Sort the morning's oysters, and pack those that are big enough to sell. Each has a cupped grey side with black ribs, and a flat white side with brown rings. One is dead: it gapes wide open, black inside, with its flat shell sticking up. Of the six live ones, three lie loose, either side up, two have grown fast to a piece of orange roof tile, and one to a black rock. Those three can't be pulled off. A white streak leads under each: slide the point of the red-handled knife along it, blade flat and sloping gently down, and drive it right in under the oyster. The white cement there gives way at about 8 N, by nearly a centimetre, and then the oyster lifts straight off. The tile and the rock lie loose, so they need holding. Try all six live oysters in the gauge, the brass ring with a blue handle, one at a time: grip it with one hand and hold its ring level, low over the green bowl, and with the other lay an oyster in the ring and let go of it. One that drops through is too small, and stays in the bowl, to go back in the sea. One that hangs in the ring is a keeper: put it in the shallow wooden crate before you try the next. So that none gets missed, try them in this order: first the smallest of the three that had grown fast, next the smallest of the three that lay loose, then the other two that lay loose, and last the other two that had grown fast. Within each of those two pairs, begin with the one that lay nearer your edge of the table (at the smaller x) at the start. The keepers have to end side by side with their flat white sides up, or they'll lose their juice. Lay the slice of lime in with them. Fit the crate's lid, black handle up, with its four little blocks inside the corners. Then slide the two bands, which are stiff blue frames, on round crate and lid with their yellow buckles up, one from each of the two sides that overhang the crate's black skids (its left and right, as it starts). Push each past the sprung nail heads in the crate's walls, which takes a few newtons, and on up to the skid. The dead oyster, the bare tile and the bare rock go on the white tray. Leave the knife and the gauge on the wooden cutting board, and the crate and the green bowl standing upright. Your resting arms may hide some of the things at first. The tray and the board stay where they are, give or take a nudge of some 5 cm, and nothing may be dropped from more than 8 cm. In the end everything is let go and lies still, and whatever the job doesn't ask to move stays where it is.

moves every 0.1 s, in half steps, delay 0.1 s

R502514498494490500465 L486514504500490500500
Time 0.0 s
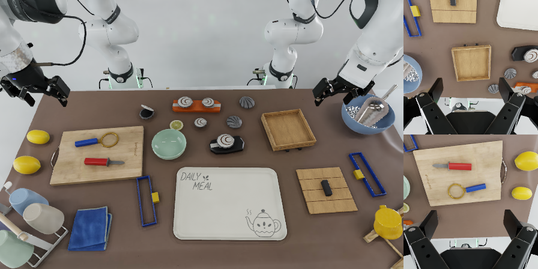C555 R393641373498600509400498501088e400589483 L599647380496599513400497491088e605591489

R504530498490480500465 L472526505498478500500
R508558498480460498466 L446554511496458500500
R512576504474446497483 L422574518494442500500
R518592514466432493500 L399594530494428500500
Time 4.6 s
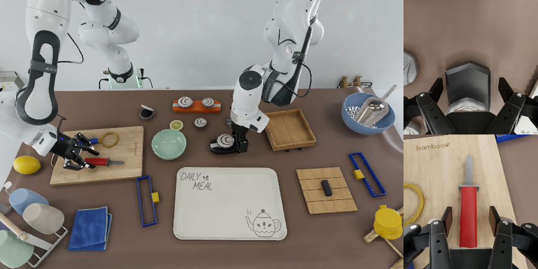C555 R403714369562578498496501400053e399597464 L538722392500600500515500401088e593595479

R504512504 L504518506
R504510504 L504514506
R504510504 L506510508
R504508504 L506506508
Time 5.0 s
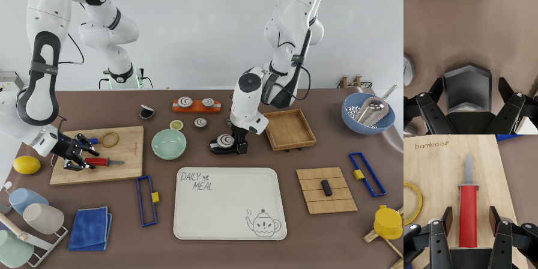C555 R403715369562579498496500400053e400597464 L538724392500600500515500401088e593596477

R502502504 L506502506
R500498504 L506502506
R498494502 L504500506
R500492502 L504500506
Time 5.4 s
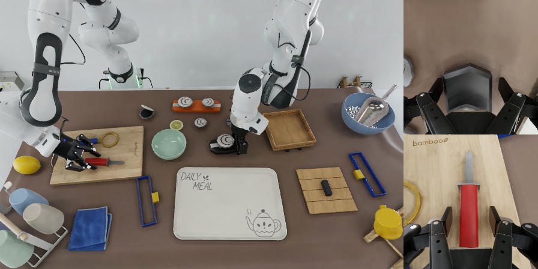C555 R403716369561579497495500400053e400597464 L538724392500600500515500401088e593596477

R500492502 L504498506
R502494502 L504498504
R502494502 L504496504
R502496504 L504494502
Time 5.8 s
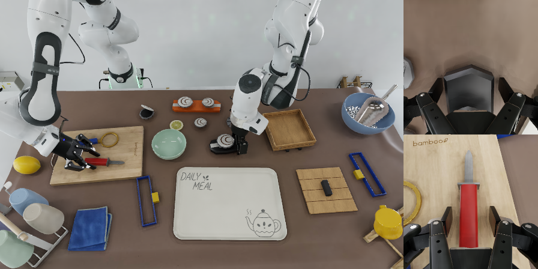C555 R403716369561579497495500400053e399597464 L538725393500600500515500401088e593596477

R502498502 L502494502
L502494502
L502496502
hold
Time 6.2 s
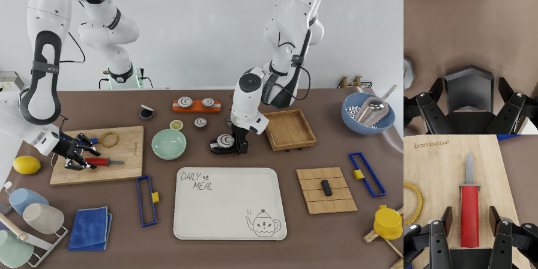C555 R403715369561579497495500400053e399596465 L538724393500600499515499401088e593596478

hold
hold
hold
hold
R500502500500502500460 L498500500500498500460
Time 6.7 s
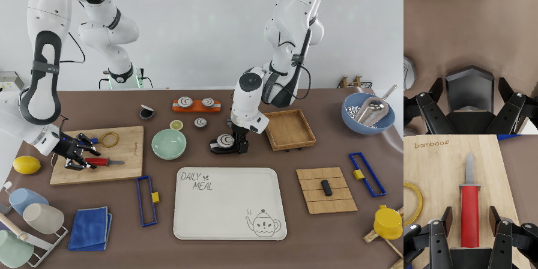C555 R403715369561579497495500400053e399596465 L538724393500600499515499401088e593596478

R500502500500502500460 L498500500500498500460
R500502500500502500460 L498500500500498500460
R500500500500502500466 L500500500500500500460
R500500498500502500477 L500500500500500500460
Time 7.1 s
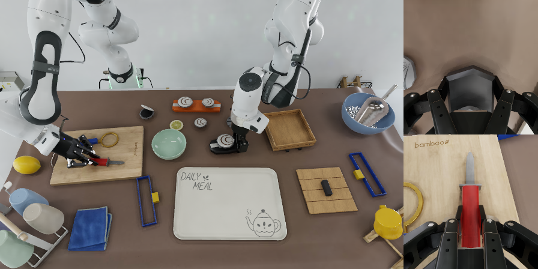C555 R403715369561579497495500400024e399596465 L538724393500600499516499401070e593596478

R500500498500502500477 L500500500500500500460
R500500498500500500477
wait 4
R500482500 L500482498
R500462498 L500466496
R522448492500500502490 L499450474
R544438487500498504490 L499438452
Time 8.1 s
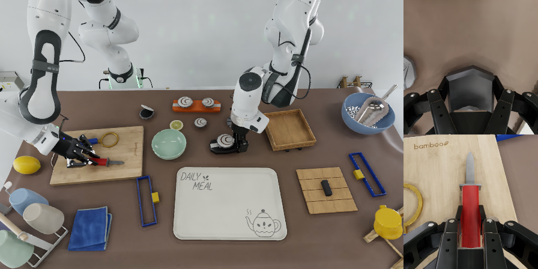C555 R404713368562579495494499400024e400596466 L539723393500600499516499401070e593595479

R568448482502494508490 L496442426500504500490
R583464478504490512490 L494452408
R587480474504488514490 L492466396502508502490
R561492477504490514490 L490486414504508502490
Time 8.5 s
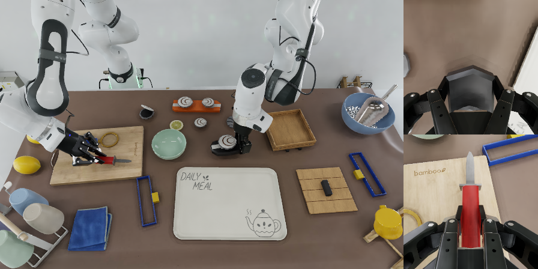C555 R416706365561579496495498400024e401594470 L539715384500600497517497402070e593596477

R557498475504490514490 L488498410506508502490
R557500473504492514490 L488502406506508500490
R567502467504490514490 L488500396506508500490
R555506469504492512490 L488498408504508502490
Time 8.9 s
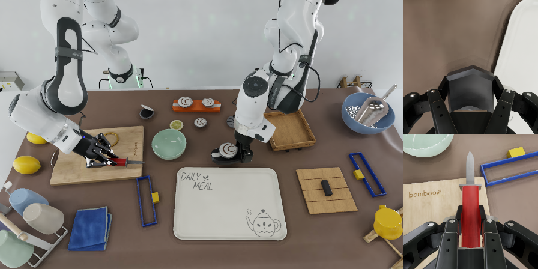C555 R427704362559581497498498400024e404594469 L539714373501600497516497401070e593600470

R559510465504492512490 L488500410504508502490
R561514461504492514490 L490504412504508502490
R571514458504490514490 L490504408504508500490
R557514461504492514490 L492504420504508500490
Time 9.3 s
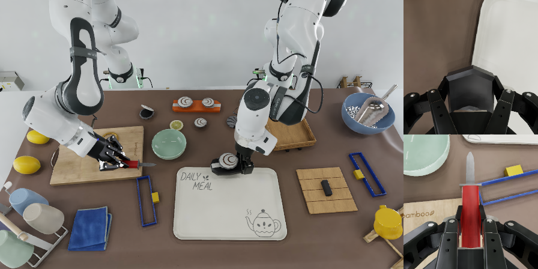C555 R437704360557582498500498400024e407595468 L539715363500600498515498401070e592605463

R561514461504492514490 L490510428504506502490
R563514459504492514490 L491514434504506502490
R571514456502492514490 L493518438504506502490
R559514459502492514490 L495514446504506500490
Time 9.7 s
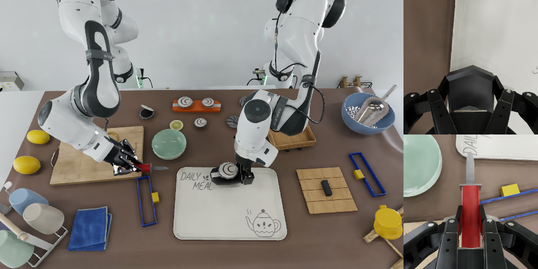C555 R448703356555584500502498400024e411597465 L538716355500600498514498401070e590610457

R561516459502492514490 L495516458504506500490
R565516457502492514490 L495518468502506502490
R573514454502492514490 L497520476502506502490
R559514459502492514490 L498516480502506502490
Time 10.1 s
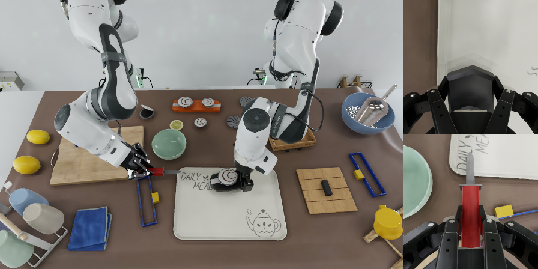C555 R461703352552585501505498400024e415600461 L538720351501600499514499401070e589614453

R561516457502492514490 L498512478
R557516459502492514490 L496510478
R555516461502492514490 L497510476
R545516465502494514490 L497508476
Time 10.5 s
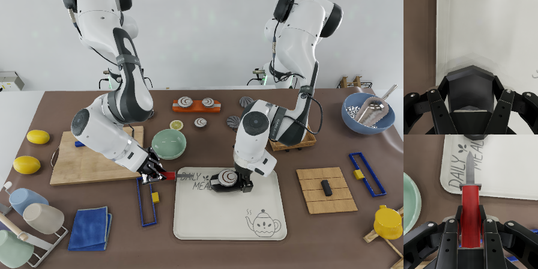C555 R470703348550586502507498400024e419604458 L538722351501600500514499401070e589615452

R537516471502494512490 L497506476
R529514475504494512490 L497502476
R523514476504494510490 L497500476
R518514480504494510490 L497500476
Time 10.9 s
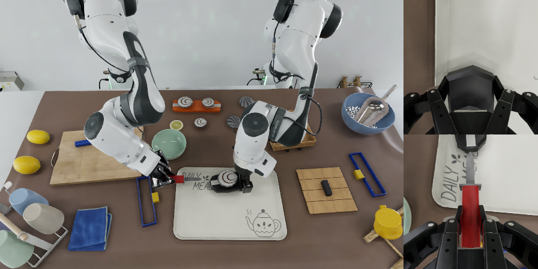C555 R478704345548587502508498400024e422607455 L538723351501600500514500401070e589616452

R514514482504494510490 L497500476
R508514486504494510490 L496500480
R508514488504494510490 L496502486
R508514488504494510490 L498502494
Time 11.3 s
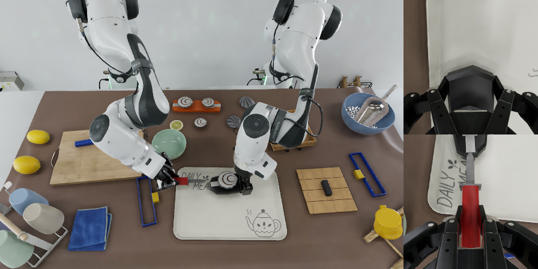C555 R480704343548588502508497400024e423609454 L538722349500600499512499401070e589617451

R510514488504494512490
R506514488504496510490 L500498504
R502514490504496510490 L500496506
R498514492504496510490 L500496506
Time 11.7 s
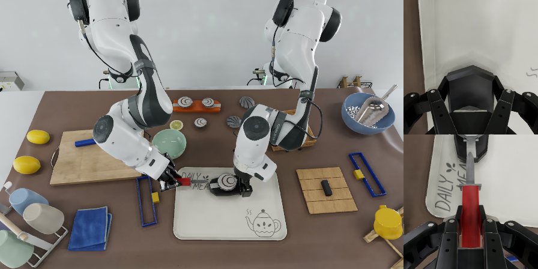C555 R483703343548588502509498400024e424610453 L537723348500600499511499401070e588618450

R494514494504496510490 L500496506
R494514494504496510490 L500496506
R494514496504494510490 L500496506
R496512494502496508490 L500496506
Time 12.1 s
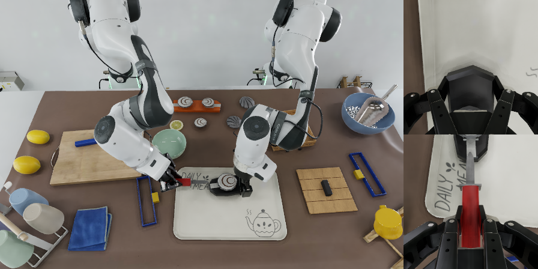C555 R483704343546589503509498400024e425610452 L537723348500600499511499401070e588618450

R496510494 L500496506
R496506494 L500496506
R496502498 L500496506
R496498500 L500496504
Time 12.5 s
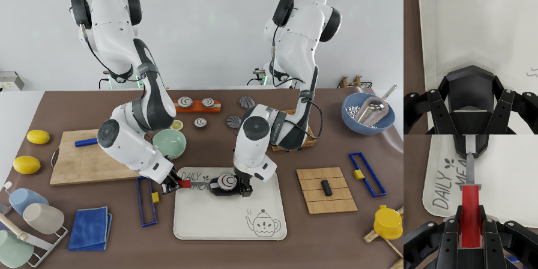C555 R482706342544590504511499401024e425612451 L537723348500600499511499401070e588618450

R498496502 L500498504
R498496504
R500498504
R500498504 L500502504
